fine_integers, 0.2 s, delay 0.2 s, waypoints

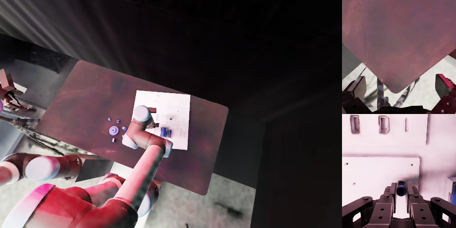R 375 -147 48, 0 0 -100, 21 -98 0, 11. L 271 440 298, 0 0 -100, -67 -75 0, 85. Camera 216 -334 976, 29 9 -95, 30 -96 0
37538,-14689,4804,-31189,-3359,51,1124,27085,43992,29762,-29322,11195,6,8491

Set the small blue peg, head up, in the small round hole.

37516,-14586,4491,-31209,-3271,96,0,27110,44026,29813,-29317,11194,11,8489
